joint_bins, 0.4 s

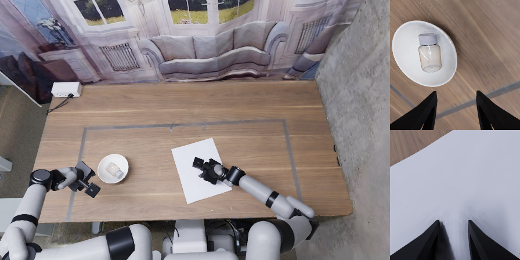R joints -23 44 -51 -111 14 38 -28, 412 -27 15, 19 56 -81, 95 -33 0, 30. L joints -12 107 -20 -105 -18 -43 -36, 365 438 163, 19 -15 -97, -74 63 -24, 42. Camera 37 5 1221, 45 -1 -89, -4 -100 -1

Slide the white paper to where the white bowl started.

125 96 125 147 121 139 129 84 128 128 128 128 128 128 128 120
